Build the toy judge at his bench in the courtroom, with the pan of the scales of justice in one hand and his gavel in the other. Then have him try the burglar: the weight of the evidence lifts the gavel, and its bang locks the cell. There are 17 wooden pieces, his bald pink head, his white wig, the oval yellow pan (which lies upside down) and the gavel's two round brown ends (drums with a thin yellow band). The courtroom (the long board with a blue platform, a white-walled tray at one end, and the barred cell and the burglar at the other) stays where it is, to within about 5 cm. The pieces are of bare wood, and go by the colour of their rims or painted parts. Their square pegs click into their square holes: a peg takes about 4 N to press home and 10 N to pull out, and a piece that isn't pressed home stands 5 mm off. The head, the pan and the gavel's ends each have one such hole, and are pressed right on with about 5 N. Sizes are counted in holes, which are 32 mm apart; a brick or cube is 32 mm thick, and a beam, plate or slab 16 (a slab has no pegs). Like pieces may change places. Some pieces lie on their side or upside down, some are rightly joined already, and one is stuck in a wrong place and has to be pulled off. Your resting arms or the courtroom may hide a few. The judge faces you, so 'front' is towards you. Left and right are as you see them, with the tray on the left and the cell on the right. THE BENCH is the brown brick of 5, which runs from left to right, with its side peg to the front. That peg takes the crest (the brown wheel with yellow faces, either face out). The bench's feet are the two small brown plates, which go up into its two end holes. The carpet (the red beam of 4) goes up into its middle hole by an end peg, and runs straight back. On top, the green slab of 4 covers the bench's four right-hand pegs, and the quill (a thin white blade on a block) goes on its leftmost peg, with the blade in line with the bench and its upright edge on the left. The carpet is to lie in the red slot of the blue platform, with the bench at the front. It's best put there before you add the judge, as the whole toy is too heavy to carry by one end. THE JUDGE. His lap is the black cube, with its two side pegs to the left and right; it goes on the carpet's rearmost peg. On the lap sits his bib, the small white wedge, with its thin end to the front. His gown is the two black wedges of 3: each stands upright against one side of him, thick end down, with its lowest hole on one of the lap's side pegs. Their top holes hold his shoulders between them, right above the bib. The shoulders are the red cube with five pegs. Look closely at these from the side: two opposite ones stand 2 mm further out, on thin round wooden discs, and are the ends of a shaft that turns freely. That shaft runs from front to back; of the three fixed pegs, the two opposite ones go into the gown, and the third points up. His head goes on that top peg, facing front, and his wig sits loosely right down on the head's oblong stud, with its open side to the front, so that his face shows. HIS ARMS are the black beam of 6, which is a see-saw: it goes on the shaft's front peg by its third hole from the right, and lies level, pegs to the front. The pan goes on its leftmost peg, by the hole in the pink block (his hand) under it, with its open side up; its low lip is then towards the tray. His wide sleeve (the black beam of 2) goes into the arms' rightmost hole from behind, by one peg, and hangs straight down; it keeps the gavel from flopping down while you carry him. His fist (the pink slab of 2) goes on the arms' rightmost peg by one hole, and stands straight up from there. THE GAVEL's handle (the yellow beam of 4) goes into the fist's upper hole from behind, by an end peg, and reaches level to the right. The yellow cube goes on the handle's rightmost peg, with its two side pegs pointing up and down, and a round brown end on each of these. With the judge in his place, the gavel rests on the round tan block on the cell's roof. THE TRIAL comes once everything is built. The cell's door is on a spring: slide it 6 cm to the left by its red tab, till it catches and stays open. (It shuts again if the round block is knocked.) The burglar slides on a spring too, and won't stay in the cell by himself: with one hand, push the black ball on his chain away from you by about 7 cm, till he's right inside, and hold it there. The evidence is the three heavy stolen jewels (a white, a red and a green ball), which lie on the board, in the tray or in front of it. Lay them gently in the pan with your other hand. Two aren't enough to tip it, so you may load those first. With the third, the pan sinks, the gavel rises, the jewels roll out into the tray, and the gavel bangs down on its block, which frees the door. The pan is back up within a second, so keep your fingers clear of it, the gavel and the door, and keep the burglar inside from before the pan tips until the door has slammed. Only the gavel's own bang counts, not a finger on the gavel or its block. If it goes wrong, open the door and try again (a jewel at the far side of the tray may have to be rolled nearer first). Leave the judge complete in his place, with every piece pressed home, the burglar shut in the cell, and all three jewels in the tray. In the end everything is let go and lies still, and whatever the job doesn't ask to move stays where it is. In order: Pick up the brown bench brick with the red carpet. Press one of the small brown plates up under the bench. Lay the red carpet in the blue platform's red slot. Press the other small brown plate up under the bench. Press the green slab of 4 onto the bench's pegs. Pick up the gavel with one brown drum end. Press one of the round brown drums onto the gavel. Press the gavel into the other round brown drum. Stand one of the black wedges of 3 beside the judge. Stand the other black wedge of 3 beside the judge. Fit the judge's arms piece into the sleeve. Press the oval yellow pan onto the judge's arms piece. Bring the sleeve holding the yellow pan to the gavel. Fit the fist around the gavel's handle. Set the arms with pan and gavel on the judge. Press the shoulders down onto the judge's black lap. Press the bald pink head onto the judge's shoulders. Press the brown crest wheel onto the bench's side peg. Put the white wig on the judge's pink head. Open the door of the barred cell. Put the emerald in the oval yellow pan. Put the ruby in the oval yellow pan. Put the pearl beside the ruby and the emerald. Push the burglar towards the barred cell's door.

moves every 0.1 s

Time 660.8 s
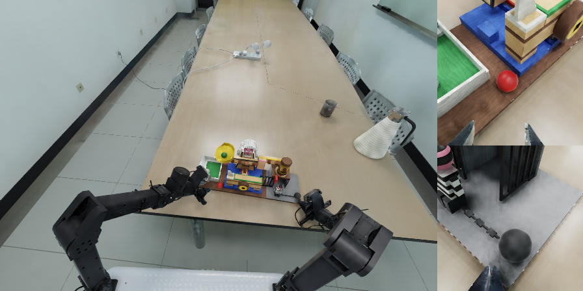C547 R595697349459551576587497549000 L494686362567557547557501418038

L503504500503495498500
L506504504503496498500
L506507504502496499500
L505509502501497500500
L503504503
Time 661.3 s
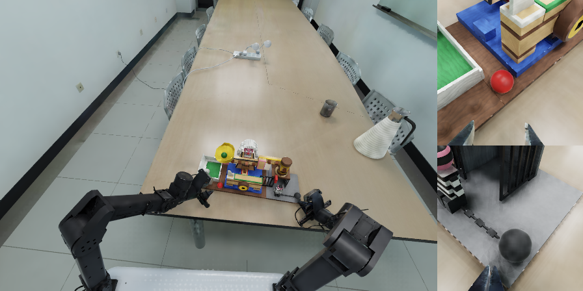C547 R595697349459551576587497549000 L496689362566555550560501420038

L502503505
L503503506
L505503507
L506501508
L505499507
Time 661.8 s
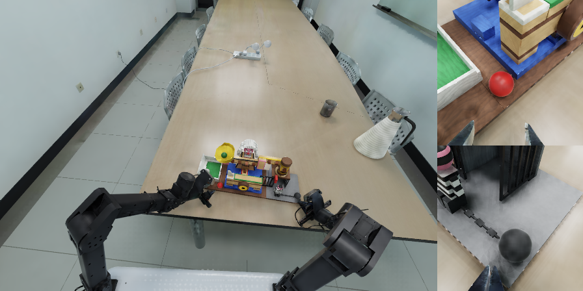C547 R595697349459551576587497549000 L498692364566556550560501420038

L502499505
L501498504
L501498504
L501498503
L500497503
L500497503
L500498504
L500498503
L500497503
L500498504
L500498503
L500497503
L500498504
L500498503
L500497503
L500497504
L500498503
L500498503
L500498503
L500498503
L500498503
L500498503
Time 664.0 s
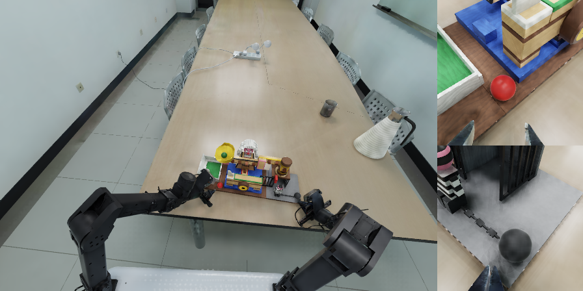C547 R595697349459551576587497549000 L498691364566555552561502421038

hold
hold
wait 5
L507505504
L514509508
L511508505
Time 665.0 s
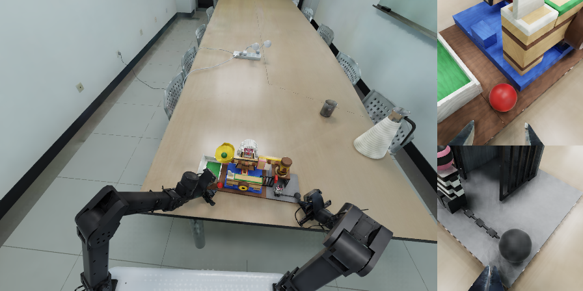C547 R595697349459551576587497549000 L501693366565555552561502421038

L509507505
L510506508
L509506507
L507506505
L506504505
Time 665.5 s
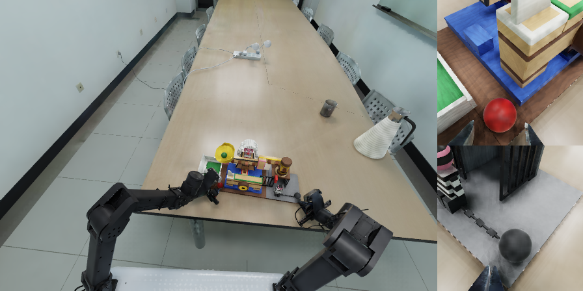C547 R595697349459551576587497549000 L505696370565555552561502421038

L506504504
L505504503
L505504503
L505504503
L503502502
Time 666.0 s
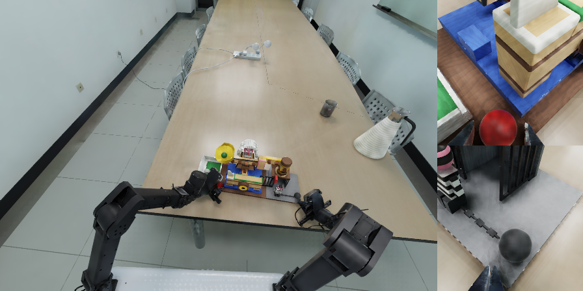C547 R595697349459551576587497549000 L507699371565555552561502421038

L502501501
L502501501
hold
hold
hold
hold
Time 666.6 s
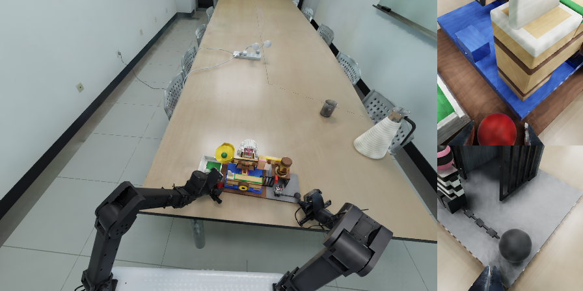C547 R595697349459551576587497549000 L508699372565555552561502421038

L500499500500500499462
L500499500500500499462
L500500499500500500473
L500500499500500500473
L500500499500500500473
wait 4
L499491499
L499481499
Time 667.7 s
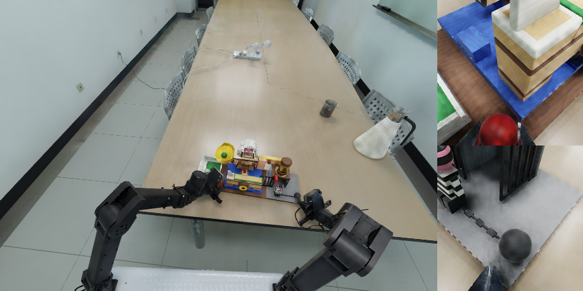C547 R595697349459551576587497549000 L508698371565555552561502421027

L499468499
L500460501
L495457497500501499490
L490459492499502499490
L484454489499506497490
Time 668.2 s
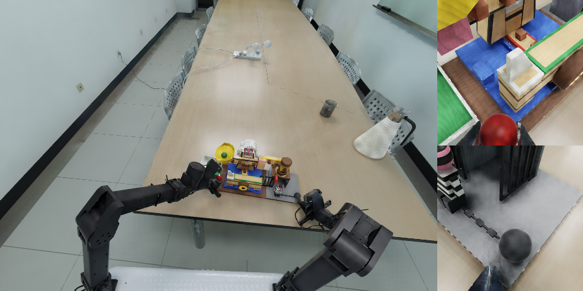C547 R595697349459551576587497549000 L506680370567554551560501420027

L480449489500509495490
L484445503501513492490
L492448514501516491490
L496452523502518491490
L497457525503518491490
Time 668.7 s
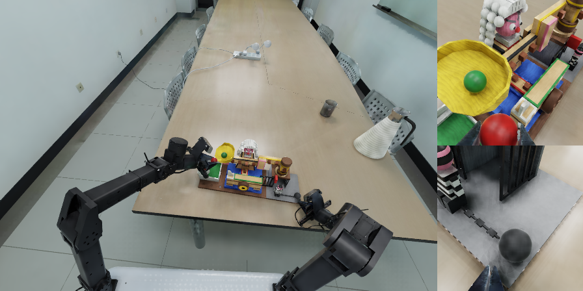C547 R595697349459551576587497549000 L501654377582541539544496410027

L501471526503516492490
L506482528503514493490
L508489527502512494490
L510504523502510496490
L511513518501507497490
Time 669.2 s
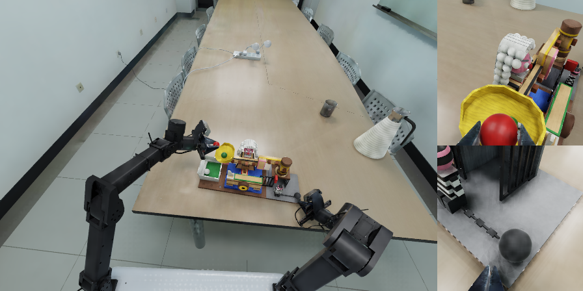C547 R595697349459551576587497549000 L504650392591532526529495404027

L511517515501505498490
L506508507501504498490
L503505501502503498490
L501505499503502498490
L500509499
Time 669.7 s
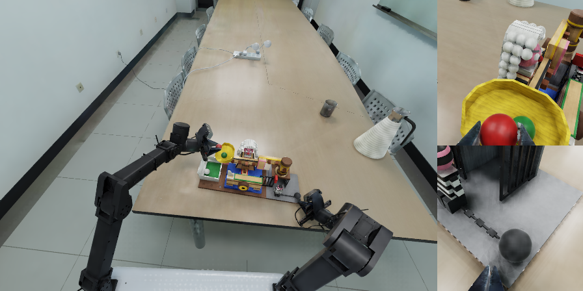C547 R595697349459551576587497549000 L506657395592531524527495404027

L500509499
L500504499
L500503499
L500505499
L500506499
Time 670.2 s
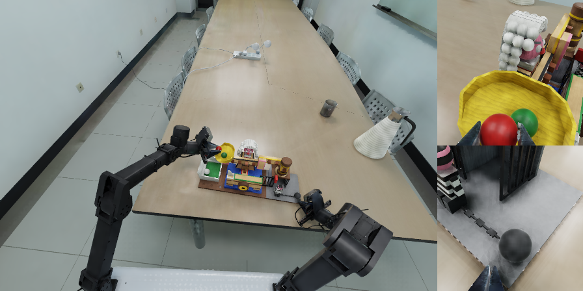C547 R595697349459551576587497549000 L506660395592530524527496404027

L500507499
L500506499
L500503499
hold
hold
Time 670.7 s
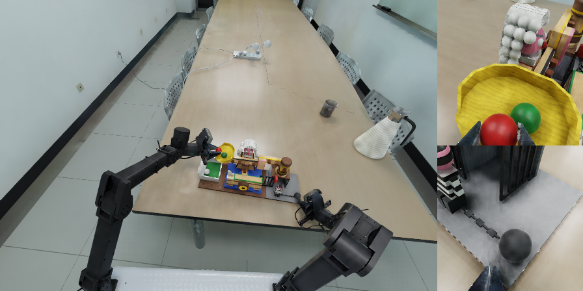C547 R595697349459551576587497549000 L506662395592530524527496404027

hold
L500499499500502500514
L500499499500502500512
L500500499500501500510
hold
hold
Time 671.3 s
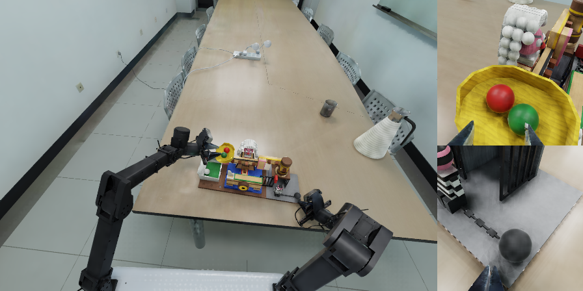C547 R595697349459551576587497549000 L506662395593530523526496403038

hold
hold
hold
hold
hold
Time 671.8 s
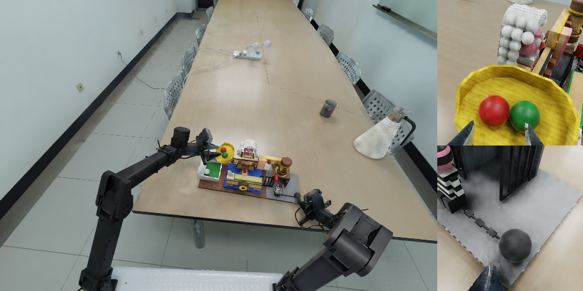C547 R595697349459551576587497549000 L506662394593530523525496403038

hold
hold
hold
hold
hold
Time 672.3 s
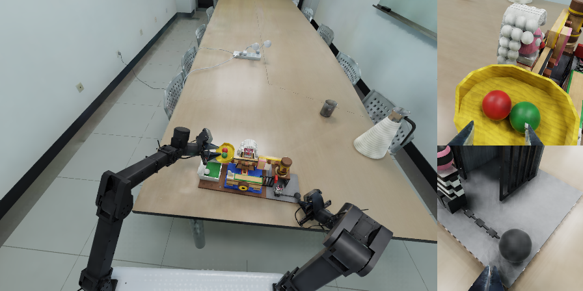C547 R595697349459551576587497549000 L506662394593530523525496403038

hold
hold
hold
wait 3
L500488500
L500477500
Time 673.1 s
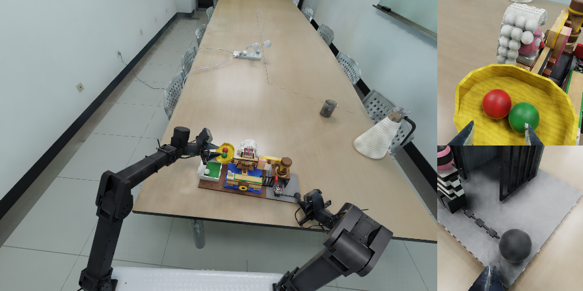C547 R595697349459551576587497549000 L506661394593530523525495403038

L498466500498499500500
L497461500495497500500
L494473501488494500500
L492489503483491500500
L490502505480489500500
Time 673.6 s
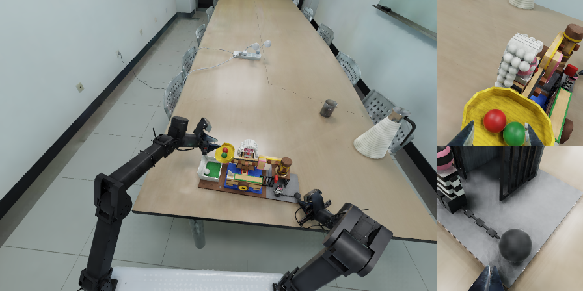C547 R595697349459551576587497549000 L504651395591534524531482407038

L490504505480488500500
L491502505480488500500
L491501504481487500500
L490502504481487500500
L489504504480487500500
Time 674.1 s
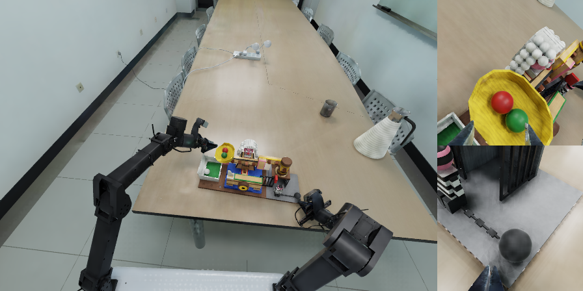C547 R595697349459551576587497549000 L501653396587541527545458421038

L489502504481487499500
L489502504482486499500
L489503503482486500500
L489502502482486500500
L488501502482486500500
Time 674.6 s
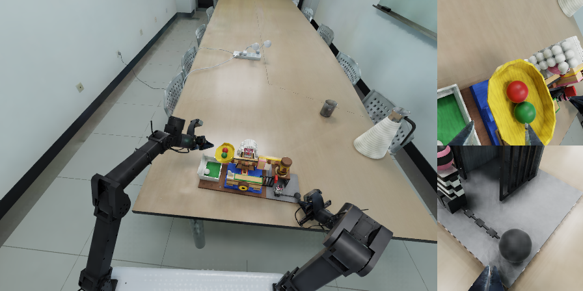C547 R595697349459551576587497549000 L495657397581551530559436450038

L488501502482486500500
L488502501483485499500
L488504501483485500500
L488504501482485500500
L487502500483485500500
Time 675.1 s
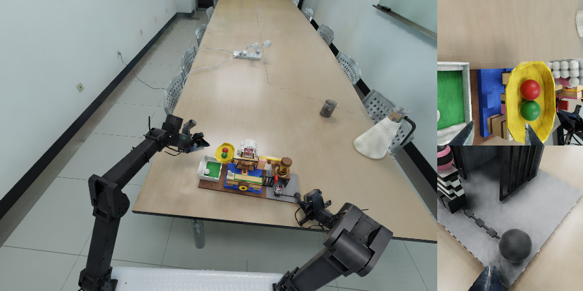C547 R595697349459551576587497549000 L490658396575559531565427482038

L487506500483484500500
L487507500483484500500
L487505499483484500500
L487504499484483500500
L488503499484483500500
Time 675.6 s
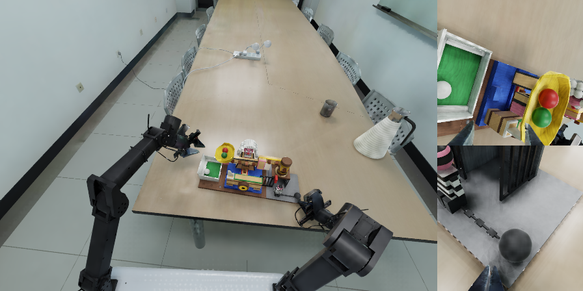C547 R595697349459551576587497549000 L485662396567567531566426517038

L488503498484483500500
L487503498485483500500
L487504498485482501500
L487503497485482501500
L488502496485482501500
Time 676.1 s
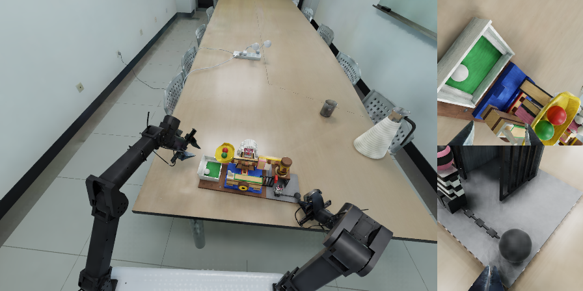C547 R595697349459551576587497549000 L481664394559575529557435550038

L488503496485482501500
L489504496486482501500
L489507496486481501500
L490508496486481502500
L491507495486481502500
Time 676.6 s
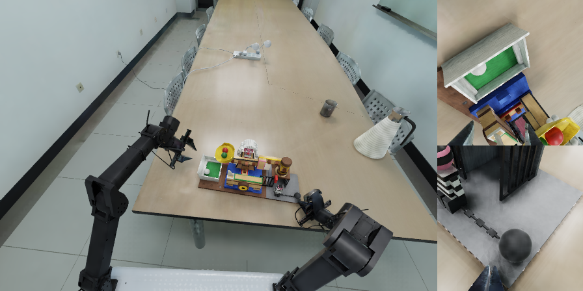C547 R595697349459551576587497549000 L476666392551581527541449576038

L493507495486481502500
L495511494486480502500
L497513493486480503500
L505517493487480503500
L511520494487479503500
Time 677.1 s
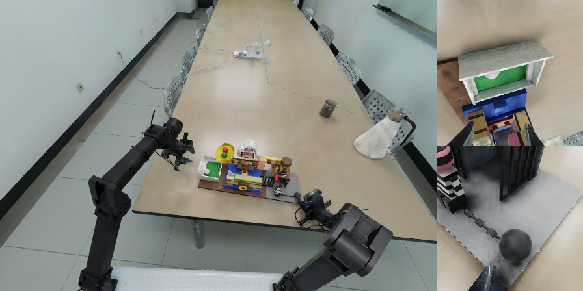C547 R595697349459551576587498549000 L476671389542588524517466593038

L518523494488480503500
L519522494490482503500
L512516496494487503500
L507514500497491502500
L505514503498494502500
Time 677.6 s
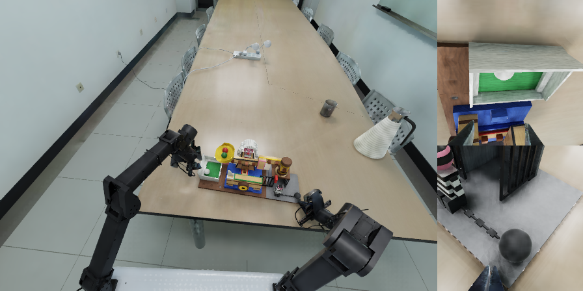C547 R595697349459551576587498549000 L485678387536591521501477597038

L504516504499495502500
L504514502499496502500
L503508502500496502500
L502508502500497502500
L501509503
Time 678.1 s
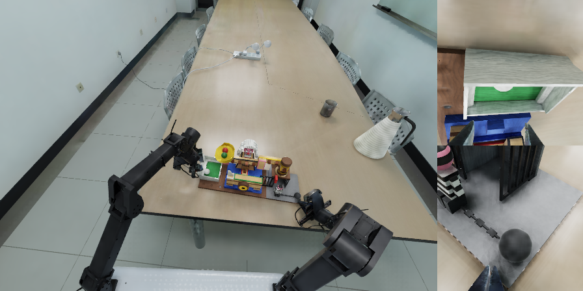C547 R595697349459551576587498549000 L486683388535591521497478598038

L501509503
L501510502
L501509502
L500507502
L499505501
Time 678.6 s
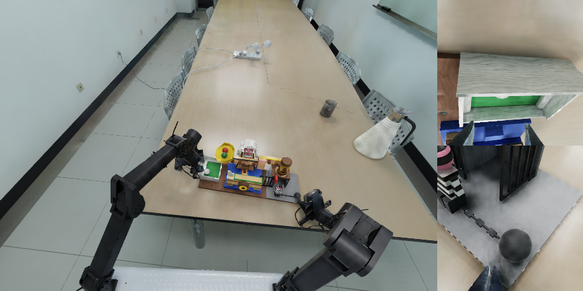C547 R595697349459551576587498549000 L487685388535591521497478598038

L499503501
L499503501
L499503501
L498502501
L498501501
L499501501
L499501501
L498501501
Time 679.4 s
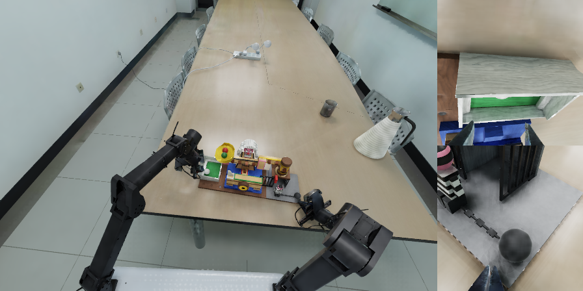C547 R595697349459551576587498549000 L487686389535591521497478598038

L498502500
L498502500
L498502500
L499502501
L498502501
L498501501
L498501500
L498501500
L498502501
L498501501
hold
L498501500
L498501500
L498501501
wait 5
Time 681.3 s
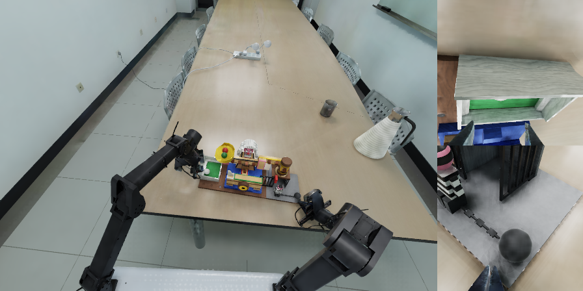C547 R595697349459551576587498549000 L487686389534592522496478597038

hold
hold
L503510502
L507517504
L506514503
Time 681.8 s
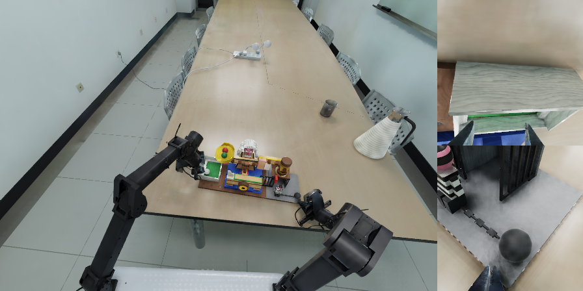C547 R595697349459551576587498549000 L488690389533592521496479598038

L506512503
L505511505
L505513505
L504511504
L504507503
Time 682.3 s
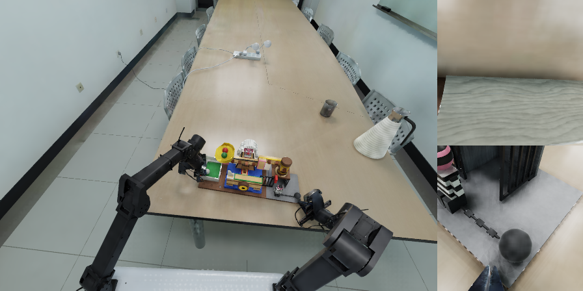C547 R595697349459551576587498549000 L490695390532592521496479598038

L504506504
L504505503
L503506503
L503507502
L503506501
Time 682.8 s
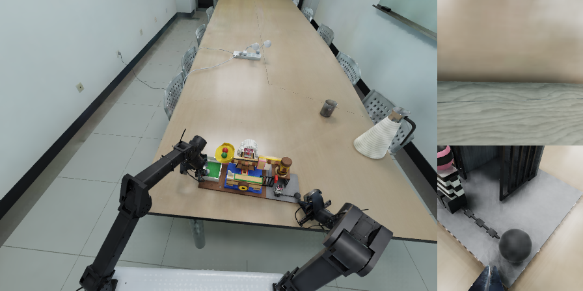C547 R595697349459551576587498549000 L491697392533592523496478597038

L502505500
L501504499
L500504498
L500503498
L500503498
L500503498
L500503498
L500503498
L500503498
L500503498
L500503498
L500503498
L500502498
L500502498
L500502498
L500503498
L500502498
L500502498
L500502498
L500502498
L500502498
L500502498
L500502498
L500502498
L500502498
L500502498
L500502498499501500462
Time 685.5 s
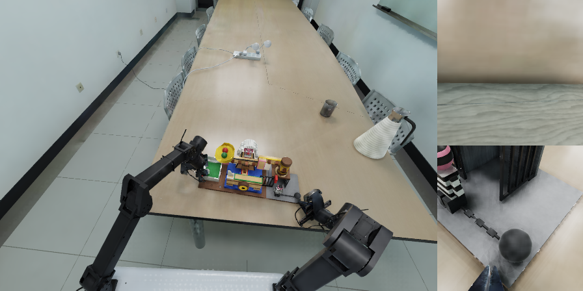C547 R595697349459551576587498549000 L491698392533592523496478597033

L499502498499500500462
L500499501500500499473
L500499501500500499473
L499499501500500499473
hold
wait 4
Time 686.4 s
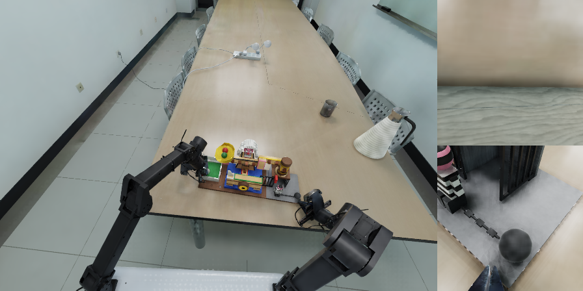C547 R595697349459551576587498549000 L491699392533592522496478598027

hold
hold
R500500504 L500490500
R501500509 L500480500
R503499514 L499468503501499497490
R504499516 L498461507501497493490
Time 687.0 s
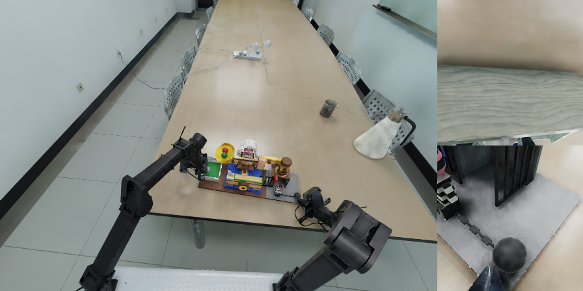C547 R595697353458550576587498549000 L491692391534592521495479598027

R504500516 L497460509500496487490
R504500516 L493459512500494483490
R505500516 L491457513501493480490
R505500515 L493450514503493478490
R504500510 L499460510504496483490
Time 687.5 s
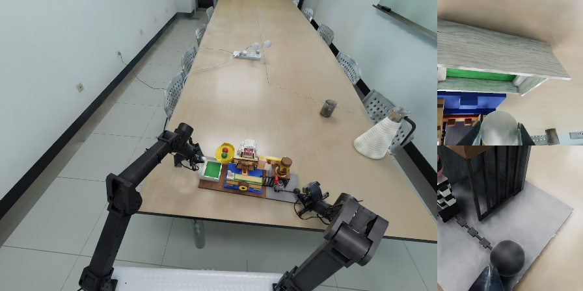C547 R596697359458550576587499549000 L487678396552582524481484597027

R504500511 L501462509503497483490
R504500514 L502460508503497480490
R505500517 L509454506503497476490
R505500517 L513450508504497475490
R505500517 L524454505503499474490
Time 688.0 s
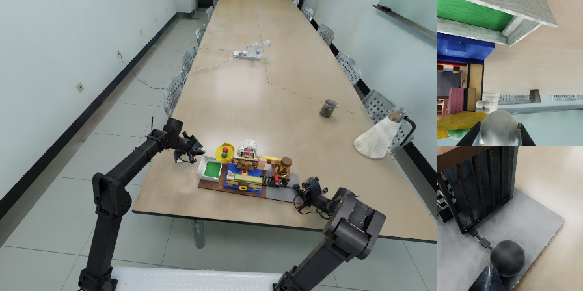C547 R597697365458550575587499549000 L488665398572564528471491595027

R505500516 L532459500502501474490
R505500515 L534463496501502477490
R505500514 L531465494501503480490
R504500512 L525468494502503483490
R504500508 L514475497503503489490
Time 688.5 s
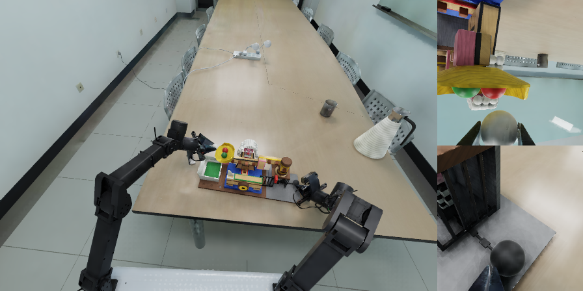C547 R598697370458550575587499549000 L501657396587543525471502596027

R503500504 L511478497503503491490
R503500503 L511480496502503491490
R503500502 L512481495502503490490
R503500502 L509483496502502492490
R503500502 L506486497503502495490
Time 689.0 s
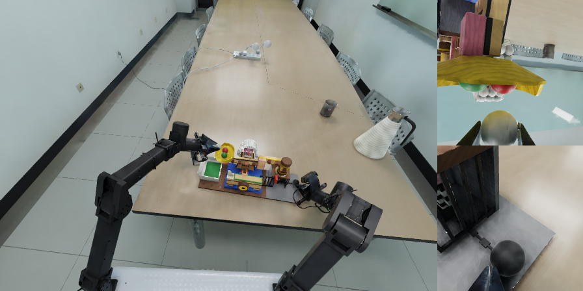C547 R598697370458550575587499549000 L505656395590536523473506596027

R503500503 L503488499504501496490
R503500502 L502491499504501497490
R503500502 L501492500504501497490
R502500502 L501490500504501497490
R502500502 L502488500504501497490
